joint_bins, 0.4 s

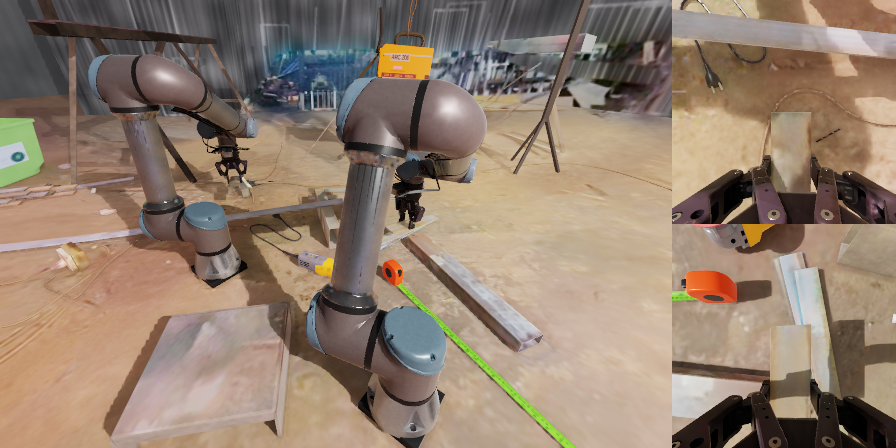R joints 105 -68 98 -120 -90 40, 543 -73 108, 0 0 -100, 41 91 0, 51. L joints 121 -88 117 -119 -90 -20, 325 710 143, 0 0 -100, -79 62 0, 50. Camera -363 -475 670, 66 55 -51, 64 -77 0

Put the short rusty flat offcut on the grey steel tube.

88 95 170 119 128 88 33 70 104 149 131 128 70 28
